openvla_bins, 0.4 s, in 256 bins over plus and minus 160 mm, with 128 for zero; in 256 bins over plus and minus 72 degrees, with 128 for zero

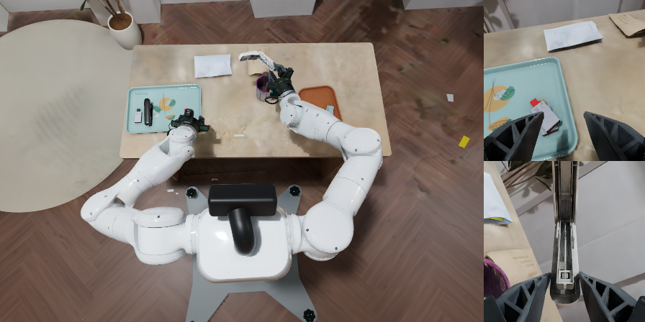R 135 -383 1177, -30 -85 43, 42 -53 -74, 29. L -198 -183 1186, 6 -53 85, 99 14 2, 41. Camera 1189, -1 -30 -95

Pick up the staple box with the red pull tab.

130 127 129 163 175 118 57 108 125 157 107 123 85 133
